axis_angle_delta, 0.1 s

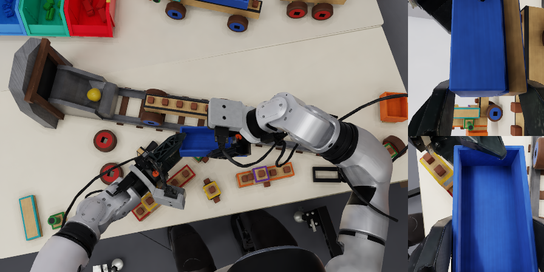R 281 22 169, 1 71 -70, 97 -18 -17, 52. L 290 78 157, 57 -81 -13, -20 2 -98, 42. Camera 138 62 822, 23 -4 -97, -17 -98 0

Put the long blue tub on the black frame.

right rotation: 0.60 0.39 0.70 0.1; gripper: 1.1
left position: 0.0 0.0 0.0; gripper: 5.4
